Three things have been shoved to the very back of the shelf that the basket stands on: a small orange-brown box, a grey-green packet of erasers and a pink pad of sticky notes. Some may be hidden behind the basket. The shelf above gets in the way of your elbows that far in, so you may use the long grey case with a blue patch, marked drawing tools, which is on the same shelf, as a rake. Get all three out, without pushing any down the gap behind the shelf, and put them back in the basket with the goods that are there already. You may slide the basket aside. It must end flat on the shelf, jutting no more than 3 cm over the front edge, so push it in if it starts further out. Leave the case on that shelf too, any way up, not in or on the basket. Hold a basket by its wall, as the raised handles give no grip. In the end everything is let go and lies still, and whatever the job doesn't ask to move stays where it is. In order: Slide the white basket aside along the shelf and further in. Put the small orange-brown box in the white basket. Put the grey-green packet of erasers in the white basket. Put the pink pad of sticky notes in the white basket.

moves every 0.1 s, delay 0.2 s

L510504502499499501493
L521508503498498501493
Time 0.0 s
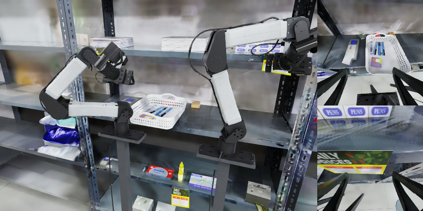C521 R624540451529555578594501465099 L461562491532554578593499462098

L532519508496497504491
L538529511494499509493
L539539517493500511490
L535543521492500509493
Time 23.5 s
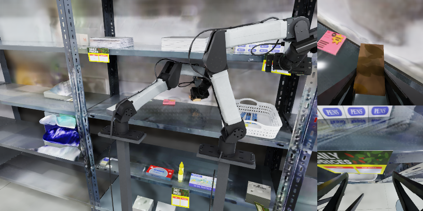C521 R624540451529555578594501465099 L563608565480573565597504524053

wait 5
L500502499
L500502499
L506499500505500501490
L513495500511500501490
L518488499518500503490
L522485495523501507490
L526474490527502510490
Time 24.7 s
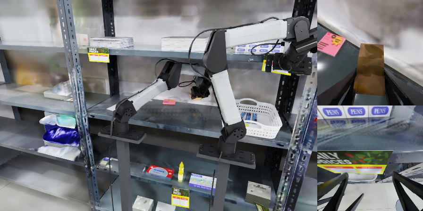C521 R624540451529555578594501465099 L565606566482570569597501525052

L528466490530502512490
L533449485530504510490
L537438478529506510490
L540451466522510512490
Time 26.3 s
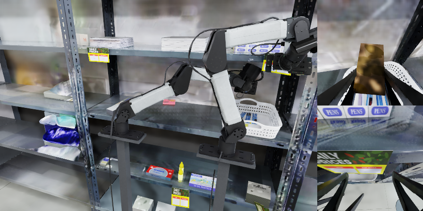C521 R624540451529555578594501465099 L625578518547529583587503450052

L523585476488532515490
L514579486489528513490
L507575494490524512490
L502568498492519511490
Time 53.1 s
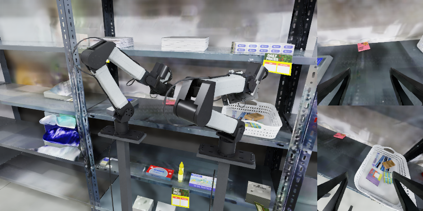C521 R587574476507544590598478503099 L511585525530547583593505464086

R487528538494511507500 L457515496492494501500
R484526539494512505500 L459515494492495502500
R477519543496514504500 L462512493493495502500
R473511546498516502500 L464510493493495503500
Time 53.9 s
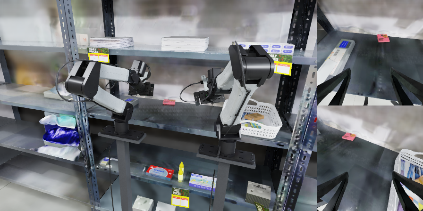C521 R561588507499552586599487508099 L482586523516556581598499481086

R455497542506520499500 L469486486498493501500
R454498540508520499500 L468483483499492502500
R453499537509519498500 L468480478499491502500
R454500535509518498500 L468479474499490502500
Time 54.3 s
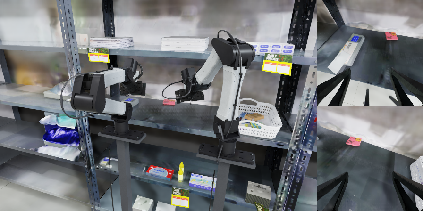C521 R540591522508552585599485500099 L470584517508559580600499491086

R458500531510517498500 L473478472500490502500
R461501528510516498500 L479479471500491502500
R467503525509515498500 L485482473500492502500
R470503524509514499500 L487484475500493503500
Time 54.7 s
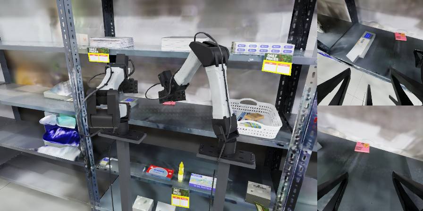C521 R519595534519546587598483488099 L459578506495561579600500507086

R475503522508513499500 L492497486496495502500
R478503520508511499500 L495508496493497501500
R481503518507510499500 L496510500492499501500
R482505516507509499500 L496509500493498500500
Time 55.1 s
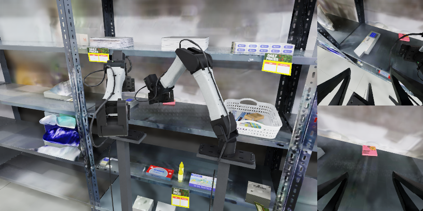C521 R508598541525543587597482481099 L456575500490560579599501512086

R483505516506509499500 L497509500494499500500
R484506516506508499500 L499508500494500500500
R485506517506507499500 L499508500494500500500
R486507517505507499500 L499508500494500501500
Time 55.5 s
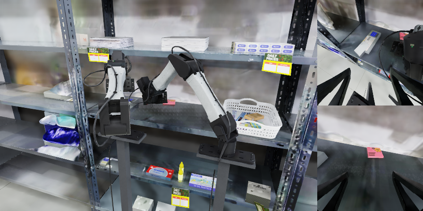C521 R501601547529539587595483476099 L455576500489561578599501513086

R490507519504507499500 L499506500496500501500
R492506521504506500500 L498504500
R499504526502506501500 L498503500
R505503531501505501500 L498502499
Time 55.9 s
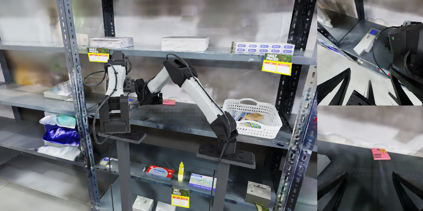C521 R495605554532538587595483473099 L456577500490564576599501512086

R516500537499504503500 L498502499
R527500543496503504500 L499501500
R536499545493501506500
R539499544492499507500
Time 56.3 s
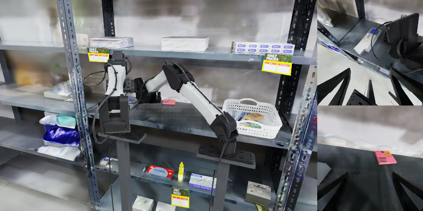C521 R495605563533540586594484471099 L455577500489564576599502513086

R540500540489495509500
R539502536487492510500
R533505528487490511500
R526507522487489511500
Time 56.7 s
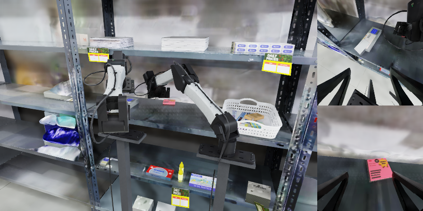C521 R510603576530552580595489472099 L455577500489565576599503513086

R515509513488489510500
R509507510490489510500
R503511504493492507500
R500515501495495503500
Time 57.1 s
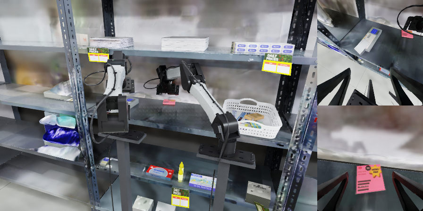C521 R521603582517566573598497481099 L455577500489565576599502513086

R500514499497497500500
R500513499497498499500
R502513499
R503512500
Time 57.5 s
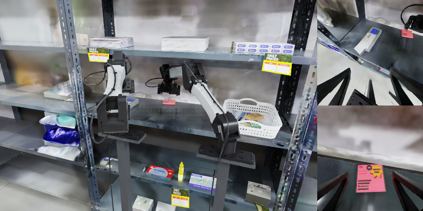C521 R521604583509569571599502486099 L455578500489565575599502513086

R504511500
R504511501
R504508501
R504503502
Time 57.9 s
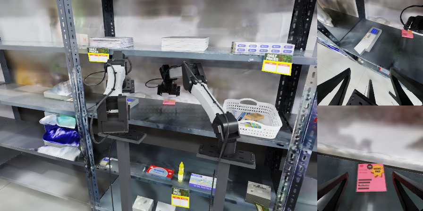C521 R520607582508571570599501487099 L455578500489565575599502513086

R504496502
R503493503
R503494502
R502495502
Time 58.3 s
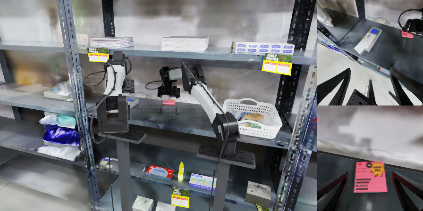C521 R521609582509572569599500488099 L455578500489565575599502513086

R502498501
R501498500
R501498500
R501498500
hold
